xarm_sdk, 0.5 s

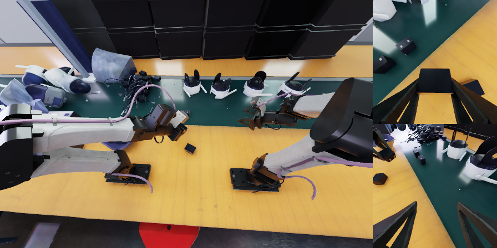R 279 -267 115, 45 73 -51, 85 -52 0, 72. L 207 55 86, 47 -47 -75, -71 -71 0, 52. Camera -93 -5 594, 54 5 -84, 5 -100 -3
right.set_servo_cartesian([279.1, -266.6, 115.2, -179.6, -59.2, 58.1])
right.set_gripper_position(686)
left.set_servo_cartesian([207.0, 55.1, 86.2, -179.8, -41.4, -45.3])
left.set_gripper_position(489)

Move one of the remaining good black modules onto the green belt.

right.set_servo_cartesian([278.8, -266.4, 115.2, -179.4, -59.1, 58.0])
right.set_gripper_position(690)
left.set_servo_cartesian([230.7, 31.2, 76.2, -179.9, -52.3, -46.2])
left.set_gripper_position(391)
